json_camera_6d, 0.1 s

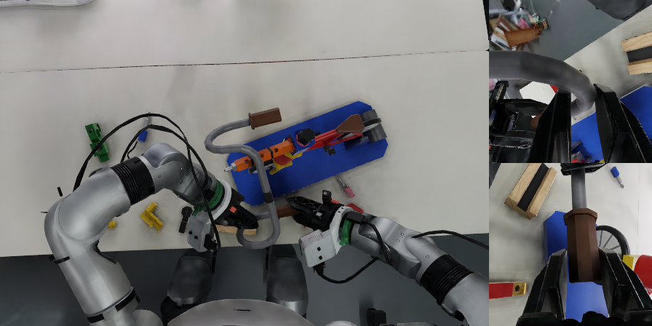R 87 80 744, -73 -22 64, -26 -79 -56, 21. L 11 108 744, 60 48 64, -58 -29 76, 14. Camera 862, -1 -15 -99
{"right": {"position": [0.087, 0.080, 0.744], "rotation": [-0.629, 0.578, -0.520, -0.259, -0.786, -0.561], "gripper": 0.021}, "left": {"position": [0.011, 0.108, 0.744], "rotation": [-0.548, 0.830, -0.105, -0.578, -0.286, 0.764], "gripper": 0.014}}

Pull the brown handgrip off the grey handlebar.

{"right": {"position": [0.093, 0.077, 0.744], "rotation": [-0.644, 0.565, -0.516, -0.245, -0.791, -0.560], "gripper": 0.000}, "left": {"position": [0.009, 0.108, 0.746], "rotation": [-0.547, 0.829, -0.116, -0.586, -0.280, 0.761], "gripper": 0.000}}
